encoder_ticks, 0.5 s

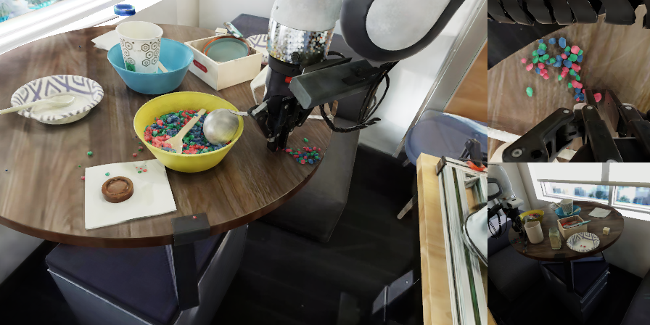R joints 4 -3 4 -147 -2 145 44, 442 63 20, -2 0 -100, 58 82 -1, 15. Camera 362 524 382, 21 -71 -67, -92 -37 10
2096,2018,2091,377,2030,3697,2548,15

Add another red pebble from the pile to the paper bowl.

2097,2028,2091,374,2029,3719,2549,15
